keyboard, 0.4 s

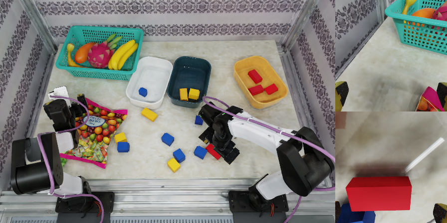R 174 909 347, 1 100 -2, 70 -2 -72, 91. L -409 845 534, -32 36 88, 94 4 33, 93. Camera 953, -1 87 49, 100 1 0

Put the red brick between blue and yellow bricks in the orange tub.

R> d3 f8 s5 k1 l1
